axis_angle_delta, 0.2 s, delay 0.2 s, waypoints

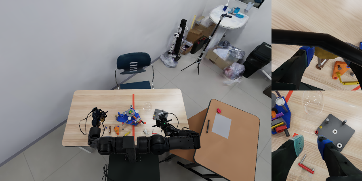R 262 -216 208, 73 25 -64, 32 -95 0, 20. L 308 292 91, 17 1 -99, 57 -82 9, 42. Camera -172 -30 1359, 53 0 -85, -1 -100 -1

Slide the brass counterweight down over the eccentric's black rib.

right position: 0.0 0.0 -0.1; rotation: -0.24 0.83 0.49 0.4; gripper: 2.1
left position: 0.6 -2.9 2.6; rotation: -0.12 -0.14 -0.98 9.2; gripper: 0.0
